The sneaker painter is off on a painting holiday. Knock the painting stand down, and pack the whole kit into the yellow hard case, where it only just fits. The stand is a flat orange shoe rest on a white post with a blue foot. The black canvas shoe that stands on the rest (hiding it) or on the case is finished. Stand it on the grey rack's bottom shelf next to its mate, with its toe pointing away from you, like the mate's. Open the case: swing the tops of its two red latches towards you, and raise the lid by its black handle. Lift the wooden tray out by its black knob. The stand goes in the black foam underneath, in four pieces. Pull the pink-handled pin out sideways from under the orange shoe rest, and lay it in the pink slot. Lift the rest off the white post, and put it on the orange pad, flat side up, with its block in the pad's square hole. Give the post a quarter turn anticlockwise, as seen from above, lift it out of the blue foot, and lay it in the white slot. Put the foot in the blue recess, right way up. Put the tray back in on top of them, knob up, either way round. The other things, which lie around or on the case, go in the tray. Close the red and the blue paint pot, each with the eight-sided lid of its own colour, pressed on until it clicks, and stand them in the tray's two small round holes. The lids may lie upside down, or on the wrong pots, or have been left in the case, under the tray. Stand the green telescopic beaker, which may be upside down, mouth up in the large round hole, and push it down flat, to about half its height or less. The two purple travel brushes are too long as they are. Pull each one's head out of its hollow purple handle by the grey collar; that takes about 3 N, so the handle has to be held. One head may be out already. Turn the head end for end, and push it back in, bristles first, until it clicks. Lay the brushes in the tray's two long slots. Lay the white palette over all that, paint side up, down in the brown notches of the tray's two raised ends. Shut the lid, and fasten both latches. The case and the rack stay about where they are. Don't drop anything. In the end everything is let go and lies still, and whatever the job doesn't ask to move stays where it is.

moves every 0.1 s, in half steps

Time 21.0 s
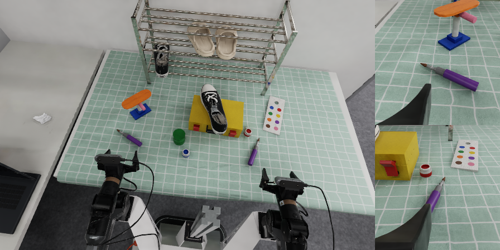C559 R595697314512536592599499487100 L442695333503538592600504496100

R501490509487500502500
R500480517473500503500
R502470535464498504500
R503466550462498505500
R504480565458498504500
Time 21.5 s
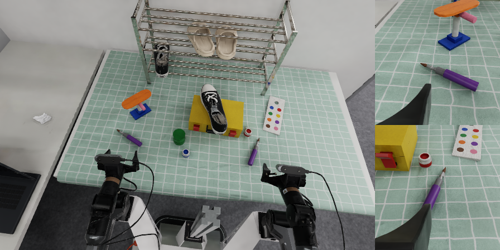C559 R595694320511557582599499488100 L442695333503538592600504496100

R505490576457498506500
R489482572471496504500
R474468565485494501500
R461458560494494500500
R461454560494496498500
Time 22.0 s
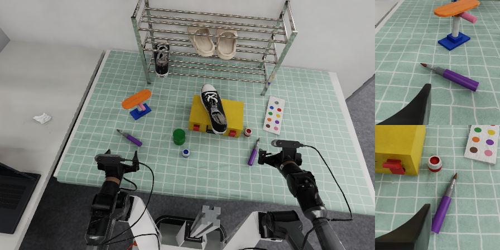C559 R592690332506569572600499492100 L442695333503538592600504496100

R459454562494496498500
R471468545
R467478545496496499500
R458484551494494498500
R446482561494492500500
